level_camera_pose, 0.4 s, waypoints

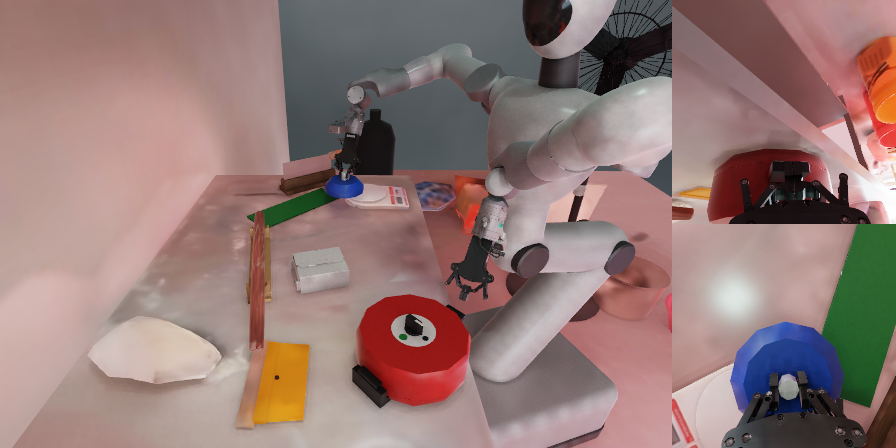R 24 536 1253, -21 88 -43, -90 0 43, 19. L 277 579 672, -30 87 -40, 80 0 -60, 0. Camera 646, 0 51 86, 100 1 0
R506634563479588457410500543019 L569645418470587460580500440000

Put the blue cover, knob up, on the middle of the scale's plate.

R518634567482588456408500539007
